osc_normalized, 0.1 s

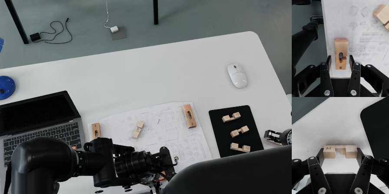R 296 -454 16, 27 -14 -95, 49 87 1, 65. L 237 9 30, 1 -26 -96, 100 5 0, 46. Camera 85 72 964, 44 -7 -90, -16 -99 0

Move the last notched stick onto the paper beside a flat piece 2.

[0.000, 0.000, 0.000, 0.000, 0.000, 0.000, -0.14, 0.014, 0.036, 0.053, 0.001, 0.001, 0.056, -0.09]
